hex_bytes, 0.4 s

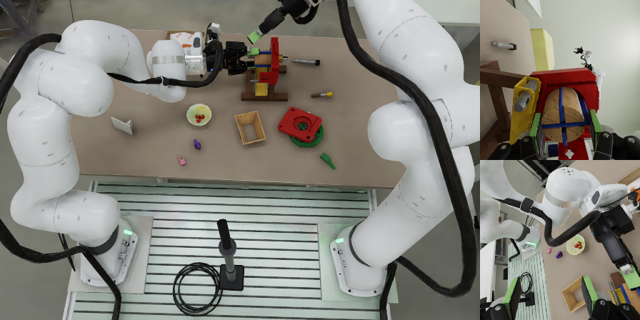R 45 766 680, -74 58 -34, 18 65 74, 76. L 64 934 747, 100 -4 4, -4 -100 1, 60. Camera 1076, 1 92 38, 100 -1 0

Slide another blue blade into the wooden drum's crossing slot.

80080080080080080020A80480380F8168087FBC67
